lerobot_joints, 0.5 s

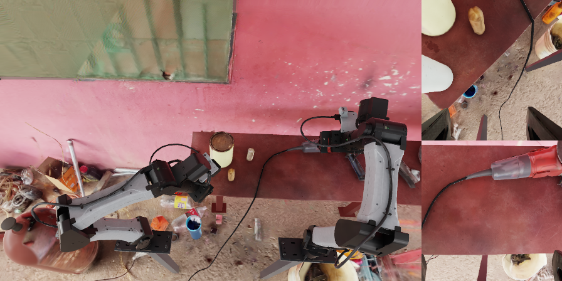R joints -12 77 99 -85 -6 -12, 274 -347 301, 46 2 -89, 3 -100 -1, 98. L joints -60 64 63 -59 -6 -12, 152 83 203, 35 -39 -85, -73 -69 2, 60. Camera -184 38 959, 57 4 -82, 5 -100 -1
{"right_j1.pos": -11.8, "right_j2.pos": 77.2, "right_j3.pos": 98.5, "right_j4.pos": -84.8, "right_j5.pos": -6.5, "right_j6.pos": -11.8, "right_grip.pos": 100, "left_j1.pos": -60.0, "left_j2.pos": 63.8, "left_j3.pos": 63.2, "left_j4.pos": -58.5, "left_j5.pos": -6.4, "left_j6.pos": -12.0, "left_grip.pos": 61}

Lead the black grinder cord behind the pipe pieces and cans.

{"right_j1.pos": -11.8, "right_j2.pos": 77.2, "right_j3.pos": 98.5, "right_j4.pos": -84.8, "right_j5.pos": -6.5, "right_j6.pos": -11.8, "right_grip.pos": 100, "left_j1.pos": -69.4, "left_j2.pos": 69.3, "left_j3.pos": 54.5, "left_j4.pos": -44.2, "left_j5.pos": -8.2, "left_j6.pos": -13.6, "left_grip.pos": 60}
